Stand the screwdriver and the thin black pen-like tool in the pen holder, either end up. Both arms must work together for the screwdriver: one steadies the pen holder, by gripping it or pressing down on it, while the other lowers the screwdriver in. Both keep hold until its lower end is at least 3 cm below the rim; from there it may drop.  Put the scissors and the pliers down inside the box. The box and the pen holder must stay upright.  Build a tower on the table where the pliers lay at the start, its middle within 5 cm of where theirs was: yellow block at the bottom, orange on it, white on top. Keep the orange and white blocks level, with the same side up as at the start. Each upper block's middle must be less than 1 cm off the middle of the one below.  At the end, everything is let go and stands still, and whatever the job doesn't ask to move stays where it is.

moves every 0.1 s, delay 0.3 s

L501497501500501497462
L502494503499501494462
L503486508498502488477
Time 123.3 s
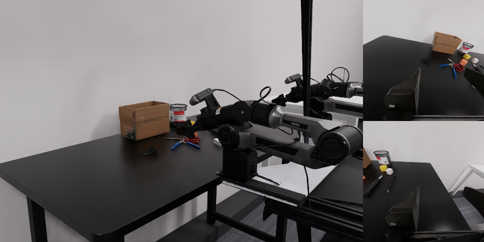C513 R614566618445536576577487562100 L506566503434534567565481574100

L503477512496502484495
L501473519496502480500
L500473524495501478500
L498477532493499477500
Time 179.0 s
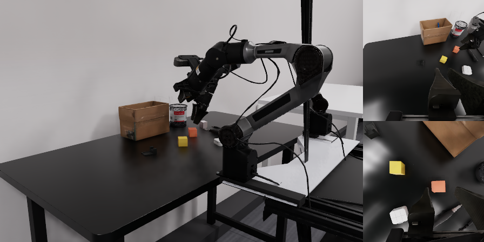C513 R515585588464593495488500599061 L503548516458566562583499556024

R500503503
R500503503
R500503503
R500502502
R500502501
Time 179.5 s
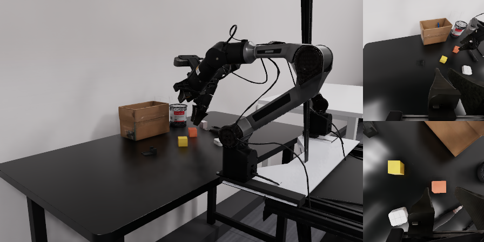C513 R515586588464593495489500599061 L503548516458566562583499556024

hold
hold
hold
hold
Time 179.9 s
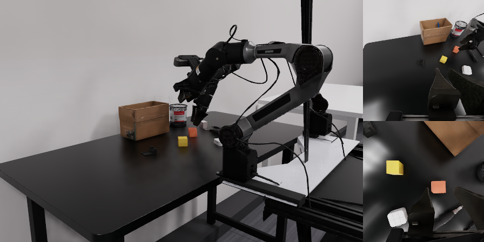C513 R515587589463593496489500599061 L503548516458566562583499556024

hold
R499505500
R498509501
R497516500
R497520500
R497520500
R496518499
R496514499
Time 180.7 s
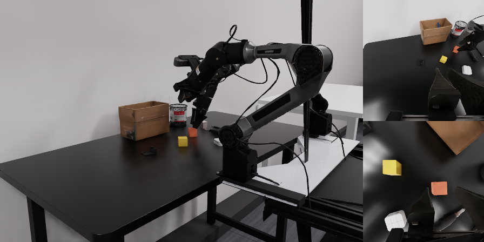C513 R514590589464593496490501599061 L503548516458566562583499556024

R497510499
R497506498
R498503498
R499501498
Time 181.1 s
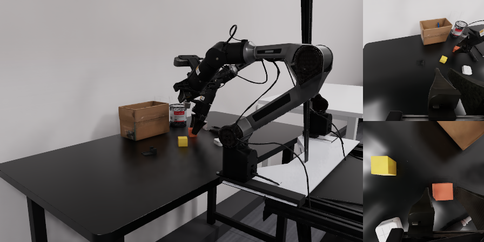C513 R514597589464593496490501600061 L503548516458566562583499556024

R499500498
R499500498500499501493
R499501498500499500493
R499500498500499500460
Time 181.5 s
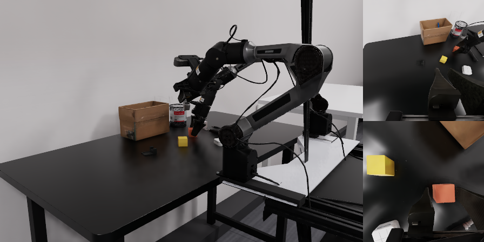C513 R513598589464593496490501600061 L503548516458566562583499556024

R500500498500499500460
R499499498501499500461
R499499499501499500469
R499499498500499500469
